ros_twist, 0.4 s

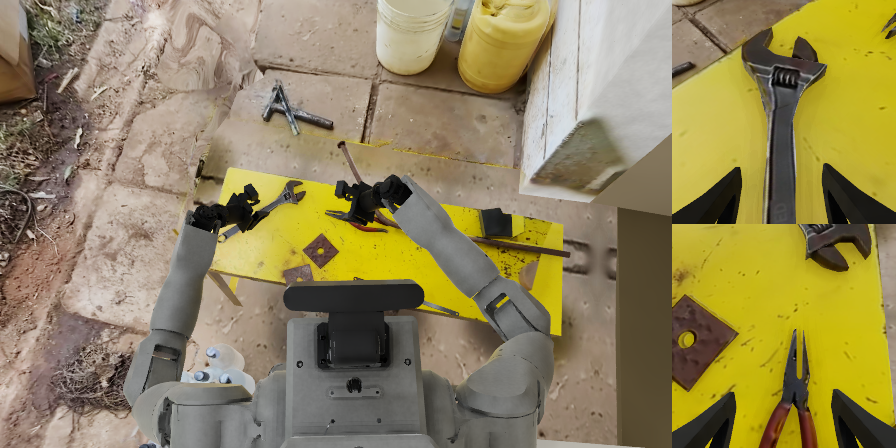R 571 -9 92, 12 59 -80, 98 -20 0, 60. L 603 249 38, 44 -64 -63, -82 -57 0, 49. Camera -1 21 1383, 38 0 -93, -1 -100 -1

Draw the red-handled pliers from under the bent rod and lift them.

right_twist: {linear: {x: 0.014, y: -0.036, z: -0.034}, angular: {x: -0.06, y: 0.00, z: -0.13}}
right_gripper: {position: 0.060}
left_twist: {linear: {x: -0.087, y: -0.052, z: 0.169}, angular: {x: -0.14, y: -0.07, z: -0.61}}
left_gripper: {position: 0.050}
